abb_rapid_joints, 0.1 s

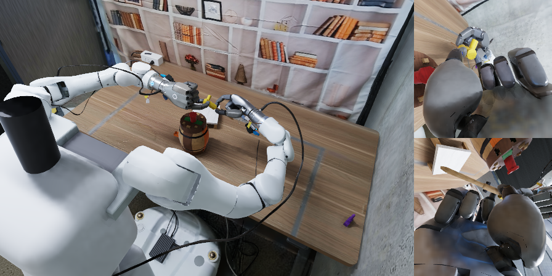R joints -23 -42 -40 -60 24 52 42, 540 -83 231, -29 82 -49, -92 -39 -11, 8, tips -54 -156 227, -55 -173 228, -28 -136 138, -7 -141 132, 7 -152 120. L joints 12 53 54 -107 115 -16 52, 514 -47 273, 77 -56 -29, -43 -80 41, 19, tips -62 152 219, -63 182 219, -32 148 125, -15 158 120, 5 162 111. Camera -231 -439 965, 60 31 -73, 46 -89 0
T_ROB_R: MoveAbsJ [-23.3,-41.7,-40.0,-60.5,24.2,51.7,42.3], vmax, fine, tool0;
T_ROB_R: g_MoveTo 7.9;
T_ROB_R: Set_thumb [-53.9,-155.9,227.1];
T_ROB_R: Set_index [-54.9,-173.4,227.7];
T_ROB_R: Set_middle [-28.2,-136.2,137.5];
T_ROB_R: Set_ring [-6.8,-141.0,132.5];
T_ROB_R: Set_little [6.9,-152.1,120.4];
T_ROB_L: MoveAbsJ [12.4,52.7,54.3,-106.8,115.0,-15.7,52.1], vmax, fine, tool0;
T_ROB_L: g_MoveTo 18.7;
T_ROB_L: Set_thumb [-62.1,152.3,218.6];
T_ROB_L: Set_index [-62.6,182.5,219.4];
T_ROB_L: Set_middle [-31.8,148.5,125.5];
T_ROB_L: Set_ring [-15.2,157.6,120.2];
T_ROB_L: Set_little [4.6,161.8,111.1];

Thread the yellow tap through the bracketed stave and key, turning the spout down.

T_ROB_R: g_MoveTo 31.9;
T_ROB_R: Set_thumb [-55.6,-153.4,228.4];
T_ROB_R: Set_index [-55.4,-174.8,228.2];
T_ROB_R: Set_middle [-28.2,-136.2,137.6];
T_ROB_L: MoveAbsJ [12.4,52.7,54.4,-106.8,115.0,-15.7,52.1], vmax, fine, tool0;
T_ROB_L: g_MoveTo 0.0;
T_ROB_L: Set_middle [-31.8,148.4,125.6];
T_ROB_L: Set_little [4.6,161.8,111.0];
